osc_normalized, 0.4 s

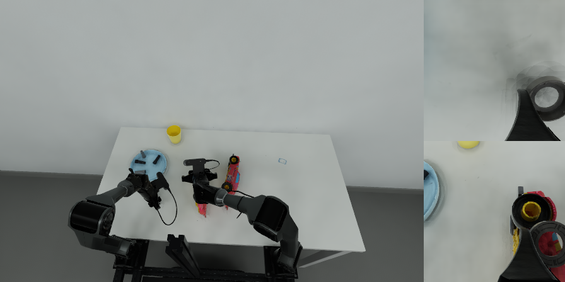R 320 44 133, 71 11 -70, 15 -99 0, 37. L 217 241 31, 4 -7 -100, -80 -60 1, 37. Camera -134 -39 1023, 57 3 -82, 5 -100 -1

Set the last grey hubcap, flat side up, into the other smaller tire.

[0.000, 0.003, -0.005, 0.008, -0.003, -0.004, 0.49, -0.002, -0.007, 0.003, 0.000, 0.000, 0.000, 0.48]
